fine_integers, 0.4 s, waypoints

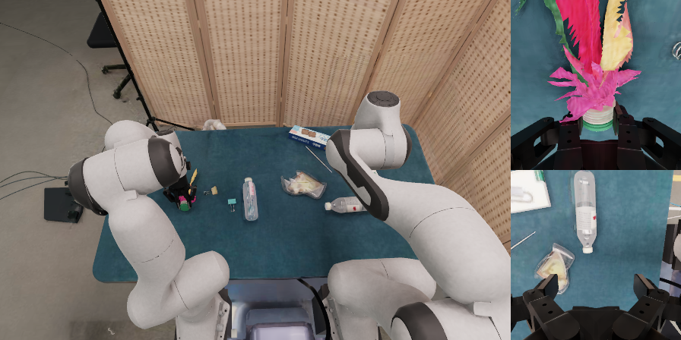R 332 -247 316, 0 -2 -100, -100 -2 0, 85. L 388 349 31, -40 -6 -92, 5 -100 4, 30. Camera -162 48 1128, 54 1 -84, -2 -100 -2
33246,-24672,31562,22395,-21864,234,8494,38816,34919,3094,30272,568,-6258,2970

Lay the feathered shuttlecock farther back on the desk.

33244,-24671,31559,22395,-21863,233,8493,39352,35654,2910,30741,688,-6323,0
